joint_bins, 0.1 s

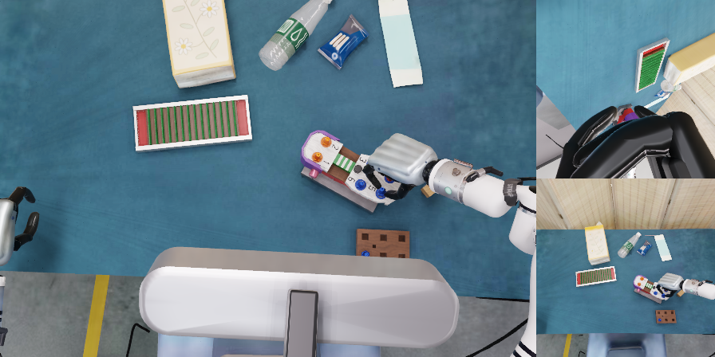R joints 73 -62 -25 -78 -107 45 47, 382 -211 124, -58 27 -77, 66 71 -25, 13, tips -20 105 107, -41 117 136, -43 79 92, -54 79 74, -68 84 61. L joints -11 -69 8 -91 79 95 7, 320 420 187, 42 -61 -67, 88 9 47, 17, tips 28 97 114, 53 115 133, 49 78 87, 63 78 74, 72 83 55. Camera 209 1 1117, 19 1 -98, 3 -100 0

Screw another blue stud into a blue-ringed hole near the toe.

139 125 120 132 121 124 147 0 128 128 128 128 128 128 128 128 128 128 128 128 128 128 128 128 128 128 128 128 128 128 46 128 128 128 128 128 128 128 128 128 128 128 128 128 128 128
